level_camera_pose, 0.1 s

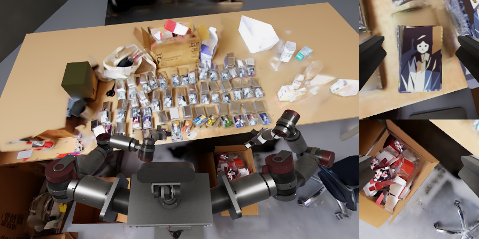R 407 1071 468, -3 95 31, 75 -18 63, 83. L -143 1158 572, 8 82 56, 99 -1 -13, 71. Camera 1216, -2 87 50, 100 2 0
R602768367497595531575482563083 L464789393508582556599499487071

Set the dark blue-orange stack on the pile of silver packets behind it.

R602768367497595531575481563083 L464790393507582556599500488072
